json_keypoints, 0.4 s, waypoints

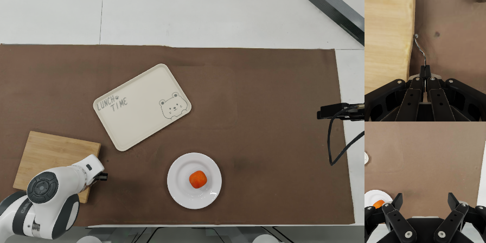R 541 -409 371, 7 3 -100, -5 -100 -3, 88. L 362 327 40, -1 2 -100, -10 -100 -2, 4. Camera 448 0 872, 16 -2 -99, 0 -100 2
{"right": {"points": [532.8, -412.0, 490.8, 543.9, -355.2, 372.7, 538.0, -462.7, 369.6]}, "left": {"points": [363.8, 323.9, 160.3, 361.2, 314.9, 40.1, 363.5, 338.7, 40.6]}}

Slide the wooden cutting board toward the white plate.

{"right": {"points": [532.8, -412.0, 490.9, 543.8, -355.2, 372.7, 538.0, -462.8, 369.6]}, "left": {"points": [306.9, 254.4, 167.5, 308.1, 243.9, 47.6, 305.7, 263.7, 47.5]}}
